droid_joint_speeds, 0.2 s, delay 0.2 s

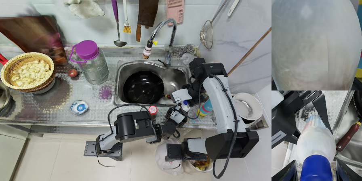R joints 5 79 82 -94 -3 -104, 208 -202 204, -2 5 -100, 94 33 0, 47. L joints -78 121 43 75 -41 -1, 208 -202 104, 80 -59 -3, -60 -80 0, 62. Camera -99 35 845, 49 3 -87, 4 -100 -1

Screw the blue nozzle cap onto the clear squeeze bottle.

[0.00, -0.01, -0.01, 0.01, 0.00, -0.01, 0.51, 0.00, 0.00, 0.00, 0.00, 0.00, 0.00, 0.54]
